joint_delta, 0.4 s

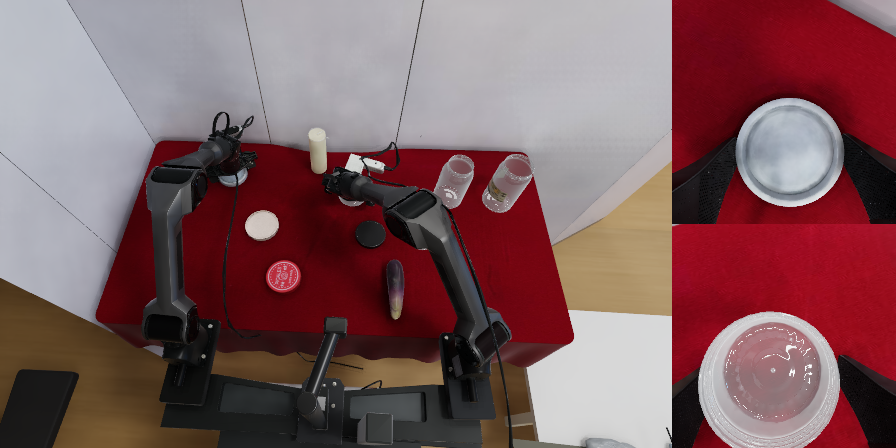R joints 37 142 -100 -41 44 85, 463 -52 24, 48 -15 -87, -30 -95 0, 98. L joints -3 139 -98 24 37 -51, 525 325 17, 32 20 -93, 51 -86 -1, 88. Camera -195 -33 976, 50 3 -87, 5 -100 0

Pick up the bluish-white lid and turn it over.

R532421528531546457501 L499488501491513510487
